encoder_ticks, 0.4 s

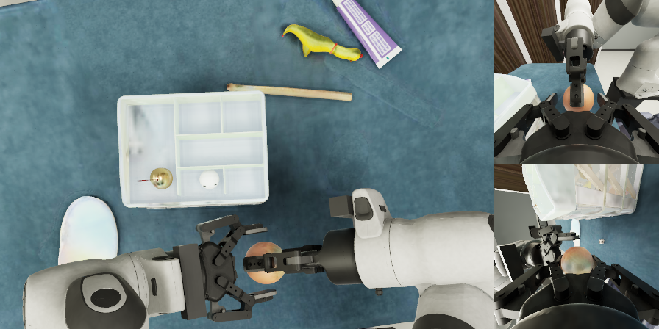R joints -99 76 75 -169 -50 155 -10, 300 -16 187, -3 86 -51, -9 -51 -85, 57. L joints -41 -13 25 -165 -92 126 106, 303 -18 188, 4 -90 -43, -100 -4 0, 85. Camera 375 2 998, 9 -1 -100, -10 -99 0
917,2912,2904,127,1477,3810,1936,57,1583,1902,2332,169,997,3480,3254,85

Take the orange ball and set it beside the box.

916,2912,2904,127,1477,3810,1936,17,1585,1893,2334,163,993,3479,3253,42
